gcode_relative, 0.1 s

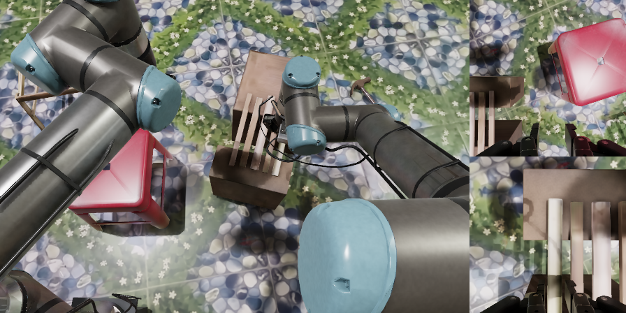R 528 -147 280, 0 -1 -100, 22 97 -1, 27. L 503 178 523, 0 1 -100, 22 98 1, 34. Camera 124 -25 1156, 36 2 -93, 3 -100 -1

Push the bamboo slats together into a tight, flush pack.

T1 G91 G1 X0.0 Y0.0 Z0.0 A0.0 B0.0 C0.0 S26.4
